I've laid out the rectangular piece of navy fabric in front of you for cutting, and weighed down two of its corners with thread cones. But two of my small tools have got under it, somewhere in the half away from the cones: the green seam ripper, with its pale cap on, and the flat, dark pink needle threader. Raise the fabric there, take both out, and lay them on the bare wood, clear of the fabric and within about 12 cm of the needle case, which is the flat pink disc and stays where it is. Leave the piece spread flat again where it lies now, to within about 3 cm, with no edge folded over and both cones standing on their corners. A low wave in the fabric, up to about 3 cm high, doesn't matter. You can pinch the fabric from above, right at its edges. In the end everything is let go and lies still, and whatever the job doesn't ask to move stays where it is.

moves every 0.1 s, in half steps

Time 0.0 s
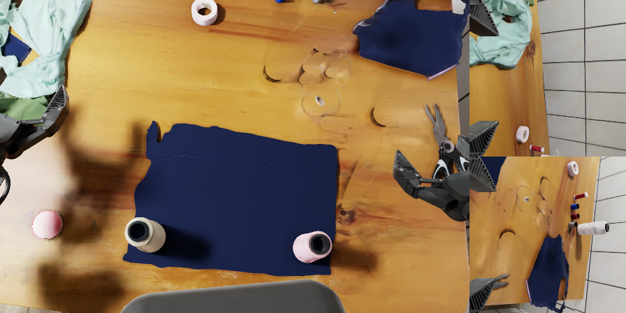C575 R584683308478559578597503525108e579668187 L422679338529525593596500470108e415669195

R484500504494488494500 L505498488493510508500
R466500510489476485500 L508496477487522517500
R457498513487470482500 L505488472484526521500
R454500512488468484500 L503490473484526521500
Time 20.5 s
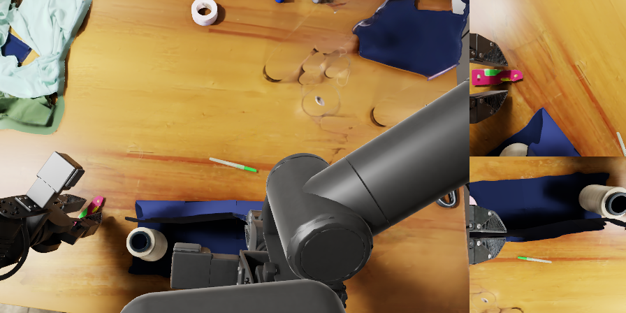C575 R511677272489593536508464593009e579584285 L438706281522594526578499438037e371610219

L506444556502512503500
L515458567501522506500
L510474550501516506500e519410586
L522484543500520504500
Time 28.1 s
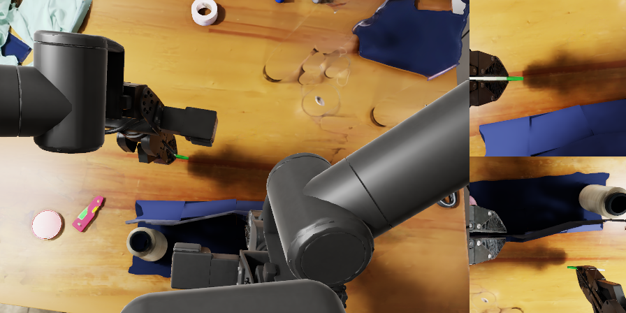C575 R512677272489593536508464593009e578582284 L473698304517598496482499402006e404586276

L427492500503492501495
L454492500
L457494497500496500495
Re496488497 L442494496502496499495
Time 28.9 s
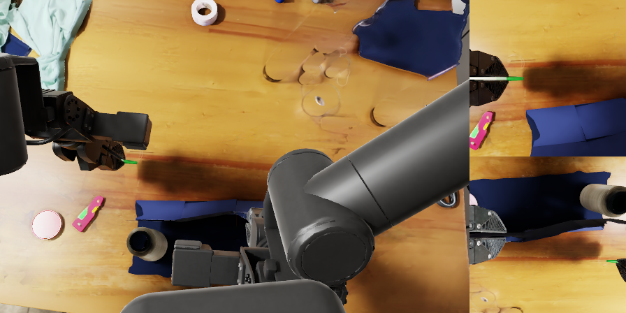C575 R512677273490593536507464593009e579581284 L452698301517598497488499401006e388586262

R503492546497502502492 L430498486503492501495
R501492534 L457498492
R501498543496502500492 L459500489500496500495
R504506560489500501492 L445502483500496500495
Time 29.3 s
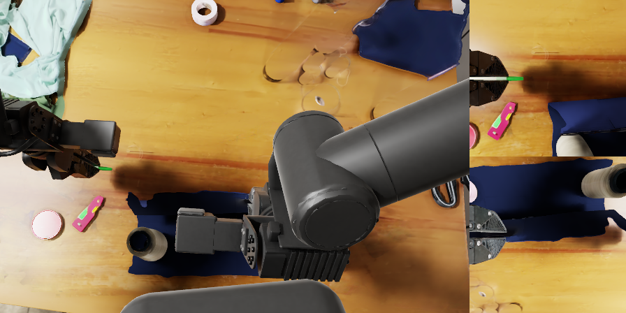C575 R513677280490594533507468594009e583581282 L441699298517599498492499400006e381588252

R504508576490502503492 L434506480502492499495
R502506549492504502492 L458502487
R501514543492504502492 L472516486502496499495
R503526554489500501492 L467530482502496499495
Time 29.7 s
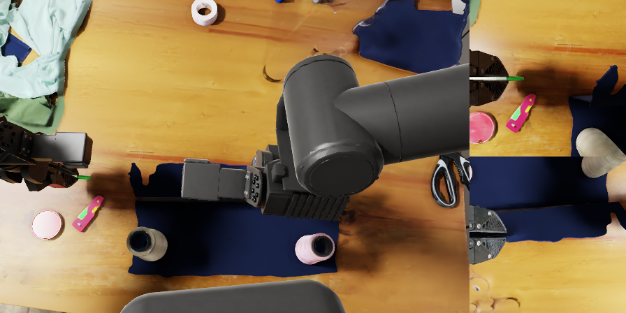C575 R513680294489596527508474596009e588586282 L430702293517599500496500400006e374593240

R505532562488502502492 L460540474499494498495
R504522539491502500492 L473526485
R504528535489502501492 L487516498
R502540545488500502492 L497510506
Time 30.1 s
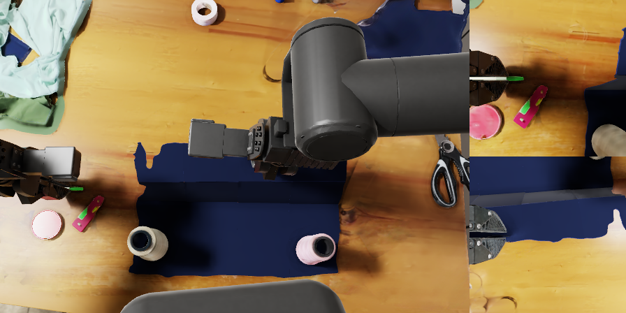C575 R514686304488597520508481598009e589593282 L425708290518598499499499400006e372597235

R504540544488502502492 L498510505
R504546535487502501492e491508505 L498506505
R504554535487500501492e486508508 L498506505
R506546531488500500492 L499504507
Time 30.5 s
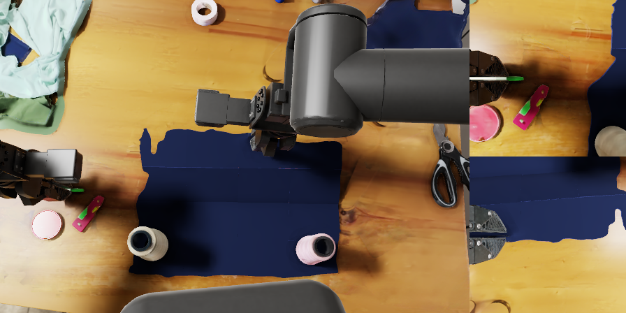C575 R515695313487599511509490599009e588596283 L425710290518598499499499400006e373597236

R505542520491502500492 L499500507
R502542515491500500492 L499498507
R501540511491500500492 L499498507
R502524508 L499498507
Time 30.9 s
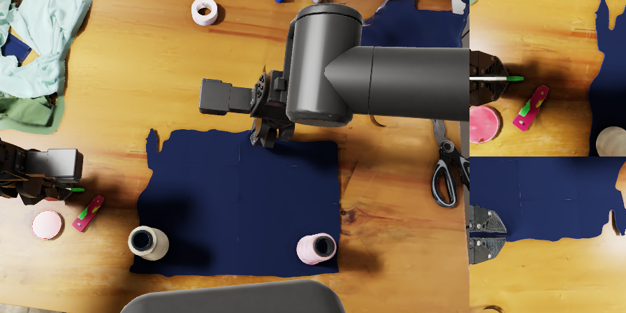C575 R515703316486599506509495599009e586599284 L425710290518598499498500400006e373597237

R502520503496500500492 L500498504501498502517
R499518503 L499498503501498502517
R499518503496498500492 L501500502500500500513
R498516501 L500500500500500500505
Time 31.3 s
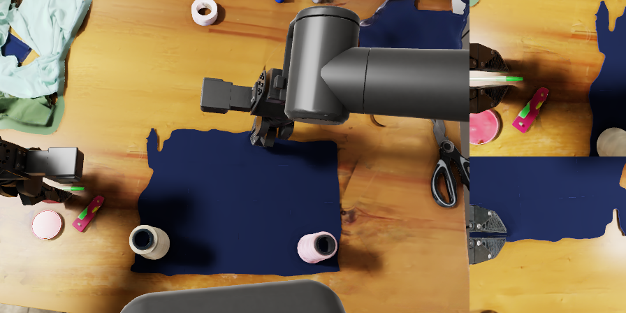C575 R516706317486599503509498600009e585601285 L425710291517598500499500400020e373597237

R501512502
R500512500
R500512500497500499492
R500512500
